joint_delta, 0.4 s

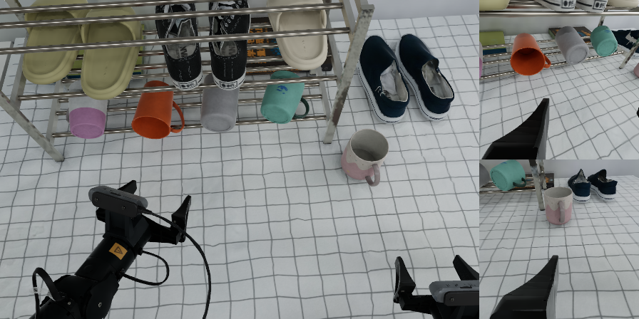R joints 0 2 1 -2 25 4, 170 -299 122, 92 1 -39, 0 -100 -1, 100. L joints -28 59 -21 -17 -11 8, 285 171 185, 84 -34 -41, -34 -94 8, 100. Camera 8 31 837, 47 0 -88, -2 -100 -1

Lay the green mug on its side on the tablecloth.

L333814304263285694500
